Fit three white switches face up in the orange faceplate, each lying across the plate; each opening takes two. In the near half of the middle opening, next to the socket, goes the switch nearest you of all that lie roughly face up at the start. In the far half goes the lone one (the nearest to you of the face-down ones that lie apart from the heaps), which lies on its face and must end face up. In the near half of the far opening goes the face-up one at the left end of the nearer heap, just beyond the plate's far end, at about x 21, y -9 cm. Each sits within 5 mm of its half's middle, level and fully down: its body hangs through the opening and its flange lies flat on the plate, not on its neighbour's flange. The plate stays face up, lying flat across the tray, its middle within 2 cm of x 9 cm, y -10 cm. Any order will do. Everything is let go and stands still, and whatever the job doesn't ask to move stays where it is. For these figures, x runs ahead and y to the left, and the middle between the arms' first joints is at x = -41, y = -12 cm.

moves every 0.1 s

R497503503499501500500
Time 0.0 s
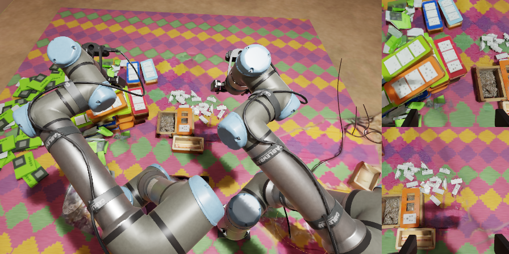C557 R538658393502588548600501494088 L426660401504588548600500493088

R490512511497504501500
R480525523494508503500
R472540535492512504500
R468557545489515505500
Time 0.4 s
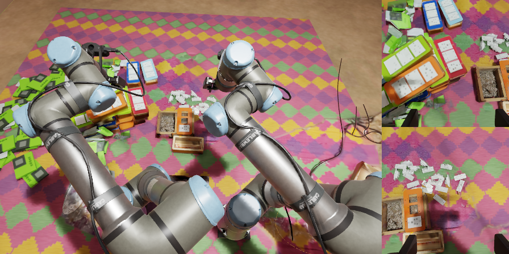C557 R531668402503591541599504484088 L426660401504588548600500493088

R468573551488518506500
R472587553486521506500
R477598552485523506500
R485606548485524506500
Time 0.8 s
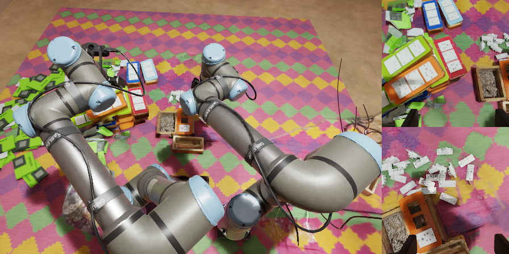C557 R522695418505597525592506461088 L426660401504588548600500493088

R492609542486524506500
R499607532487522505500
R504601523487520504500
R507586515489517504500
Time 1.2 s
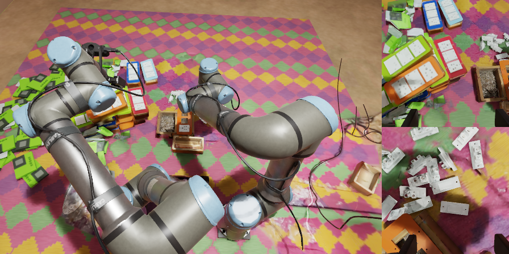C557 R521737432502600506575502434088 L426660401504588548600500493088

R508568509492514503500
R506541505495509502500
R503519501498504500500
R501504500
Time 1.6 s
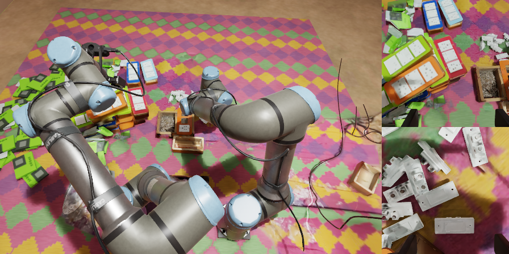C557 R523752434500600500568500427088 L426660401504588548600500493088

hold
hold
hold
R500504500500500500475
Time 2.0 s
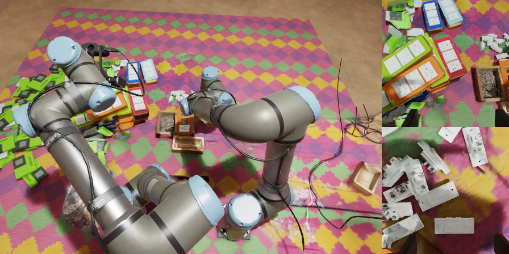C557 R523752434500600500568500427087 L426660401504588548600500493088

R500507500500500500475
R500510499500500500477
R500510499500500500492
R500509499
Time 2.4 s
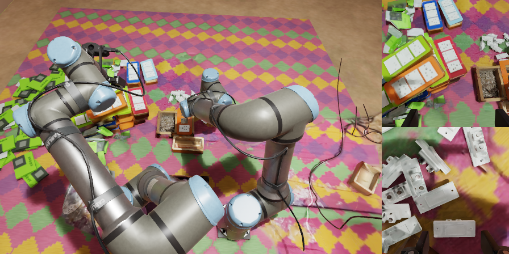C557 R523755434500600500568500427063 L426660401504588548600500493088

R500508499
R500507499
R500507499
R500506500
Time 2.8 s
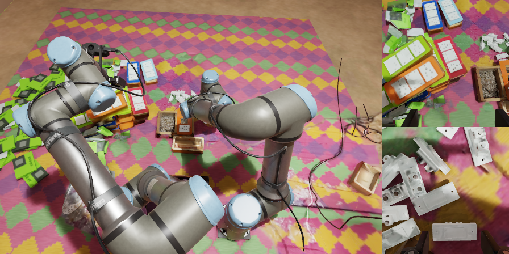C557 R523757433500600500568500427063 L426660401504588548600500493088

R500506499
R500505500
R500505499
R500505500
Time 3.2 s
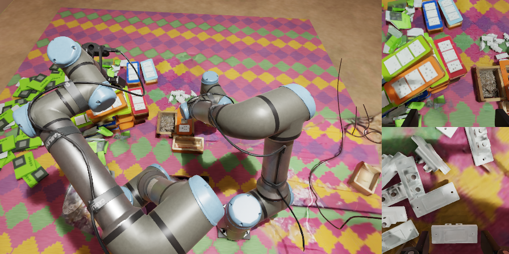C557 R523758433500600500568500427063 L426660401504588548600500493088

R500504500
R500504500
R500504500
R500504499
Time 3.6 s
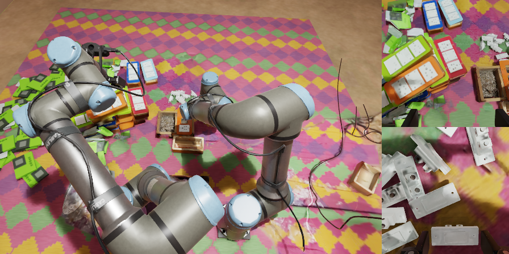C557 R523759433500600500568500427063 L426660401504588548600500493088

R500504499
R500504499
R499504500
R500504500
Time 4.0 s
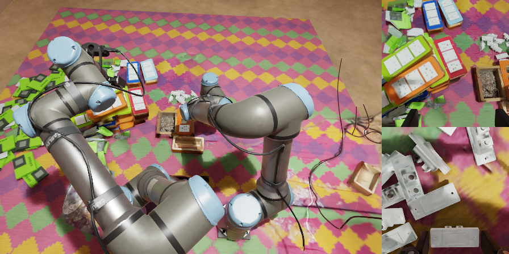C557 R523760433500600500568500427063 L426660401504588548600500493088

R500504500
R500504500
R500503500
R500502500
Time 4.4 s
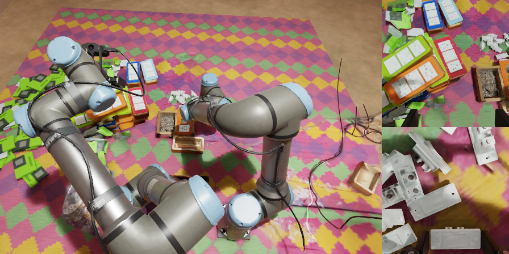C557 R523761433500600500568500427063 L426660401504588548600500493088

hold
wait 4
R500500500500499500460
R500500500500499500460
R500500500500500500460
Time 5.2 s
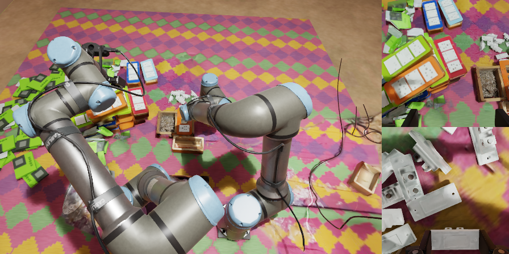C557 R523761433500600500569500427057 L426660401504588548600500493088

R500500500500500500460
R500500500500500500460
R500500500500500500460
R500494500
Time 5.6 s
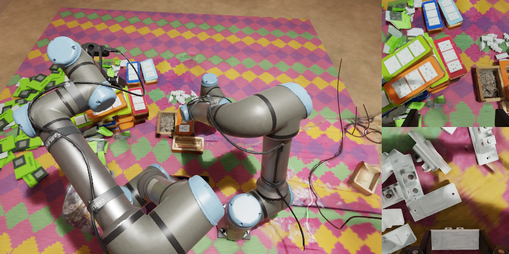C557 R523761433500600500568500427057 L426660401504588548600500493088

R500488500
R500482500
R500481500
R500482501
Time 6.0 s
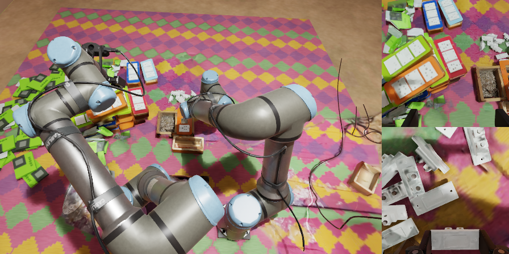C557 R523756433500600500568500427057 L426660401504588548600500493088

R500483501
R499483501
R500482500
R500482501
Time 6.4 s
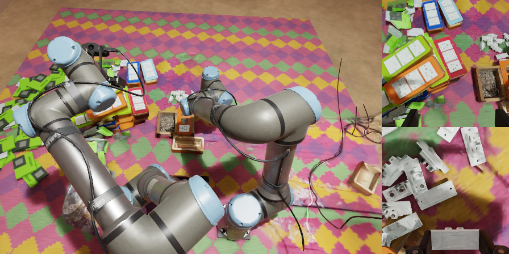C557 R523750433500600500568500427057 L426660401504588548600500493088

R500482501
R499482501
R500483500
R500489500
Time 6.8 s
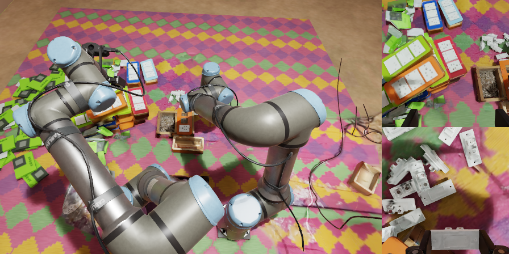C557 R523745433500600500568500427057 L426660401504588548600500493088

R500495500
hold
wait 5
R496499499500496500490
R486499496500488500490
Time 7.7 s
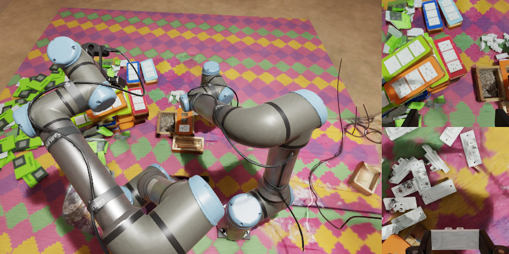C557 R523744433500600500569500427057 L426660401504588548600500493088

R471500492500476500490
R459500487500467499490
R453500483500460499490
R452500481500459499490
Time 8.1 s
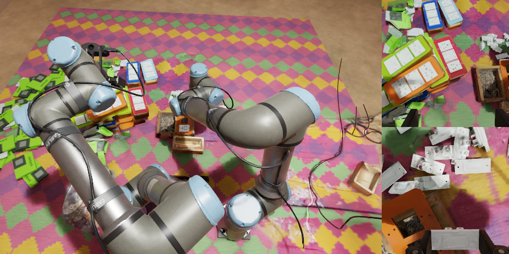C557 R510744429501600500590499456057 L426660401504588548600500493088

R455500481499461500490
R464501483499469500490
R476500488499479500490
R489501494500490500490
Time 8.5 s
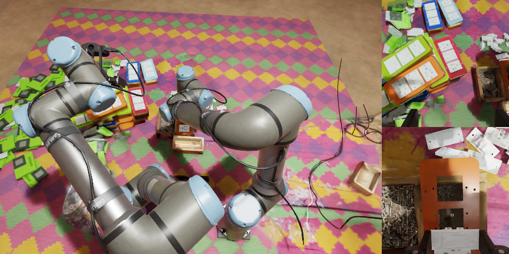C557 R496743424501600500600499498057 L426660401504588548600500493088

R498501497
hold
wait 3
R500504500
R499507500
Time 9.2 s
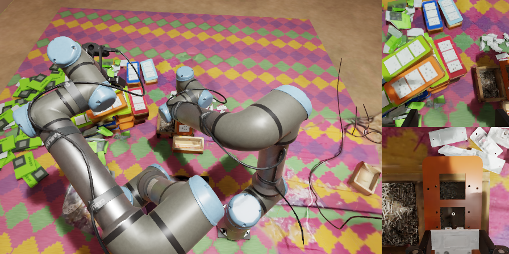C557 R495744423501600500600499499057 L426660401504588548600500493088

R499510499
R500509499
R500508499
R500507500
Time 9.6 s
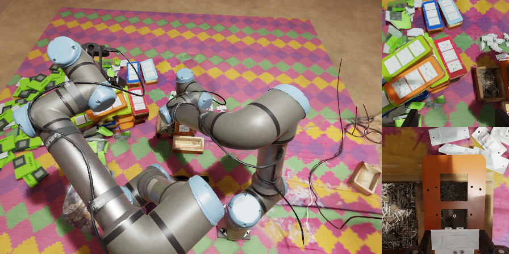C557 R495747423501600500600499500057 L426660401504588548600500493088

R500508499
R500507499
R501507499
R501506500
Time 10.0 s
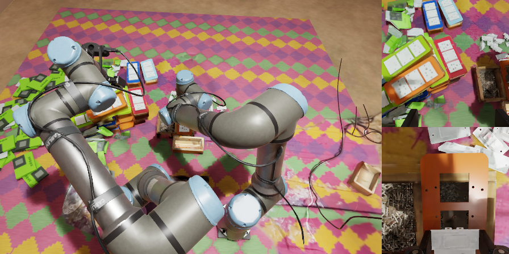C557 R495749423501600500600499500057 L426660401504588548600500493088

R501506500
R500505500
R501504500
R501504500
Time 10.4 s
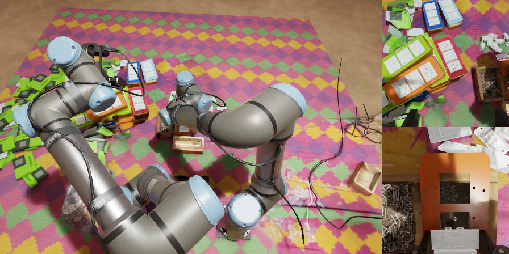C557 R495750423501600500600499500057 L426660401504588548600500493088

R501504500
R501505500
R501504500
R501504499
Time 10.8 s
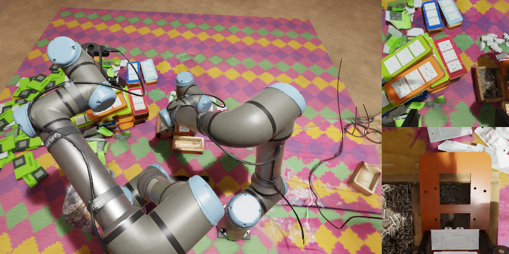C557 R495751423501600500600499500057 L426660401504588548600500493088

R501503498
R501503498
R500503498
R500503498
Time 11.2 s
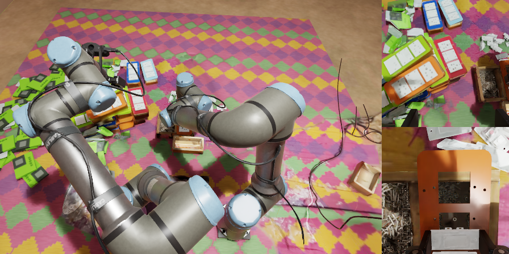C557 R495752423501600500600499500057 L426660401504588548600500493088

R500503498
R500502499
hold
hold
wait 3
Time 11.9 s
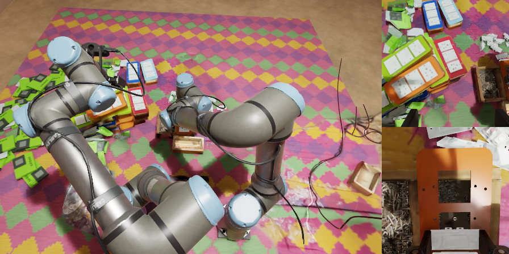C557 R495752422501600500600499500057 L426660401504588548600500493088

R500500500500500499514
R500500500500500499512
R500500500500500500512
R500500500500500500506
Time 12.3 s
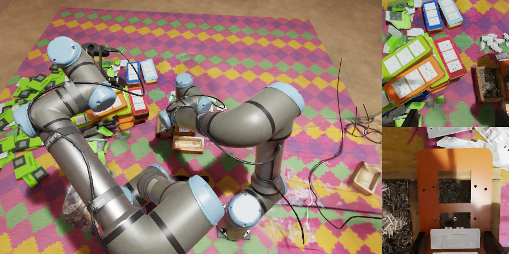C557 R495752422501600500600499500069 L426660401504588548600500493088

R500494500
R501488500
R500482500
R499482500
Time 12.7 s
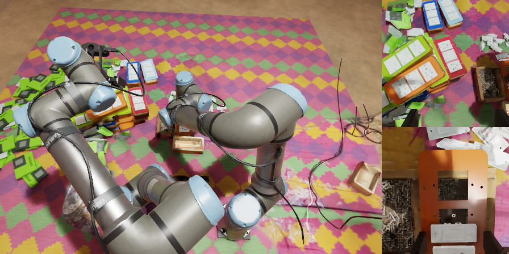C557 R495748422502600500600498500068 L426660401504588548600500493088

R499483501
R499489501
R500494501
hold
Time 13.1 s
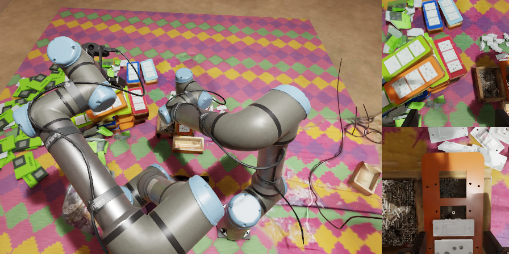C557 R495745422502600500600498500068 L426660401504588548600500493088

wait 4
R510502508500504500500
R537508527500512501500
R574516548500523501500
R606523560500531501500
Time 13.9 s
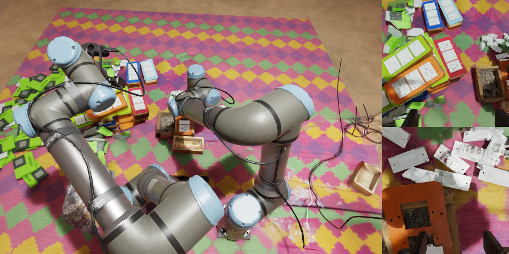C557 R507747430501600500599499487068 L426660401504588548600500493088

R620526555500534501500
R613525542500530501500
R581518525500521501500
R538509510499509500500
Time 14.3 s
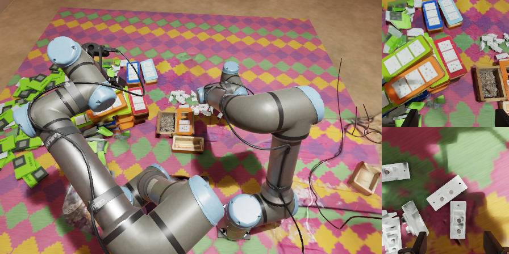C557 R548755447500600500587500450068 L426660401504588548600500493088

R509503502
hold
hold
hold
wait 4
